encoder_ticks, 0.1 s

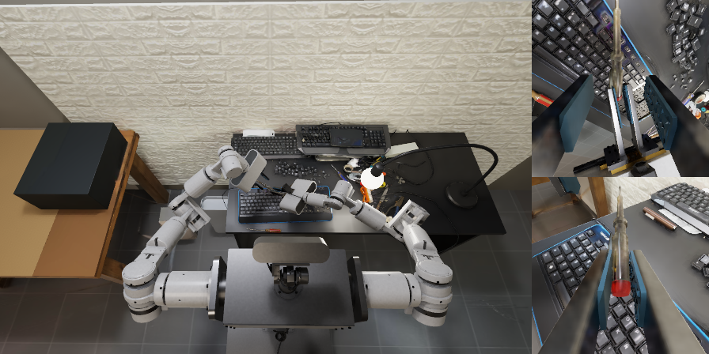R joints -47 76 32 -94 42 47 4, 470 22 122, 45 72 -53, 84 -54 -1, 12. L joints -141 -96 141 -88 -45 97 -120, 484 72 171, 10 -39 -91, 78 -53 32, 40. Camera -113 38 1283, 49 2 -87, 1 -100 -2
1513,2910,2407,977,2521,2580,2090,12,447,954,3653,1050,1537,3153,685,40

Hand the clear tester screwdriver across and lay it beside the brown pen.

1513,2910,2407,977,2521,2580,2089,0,465,949,3665,1066,1555,3131,696,40
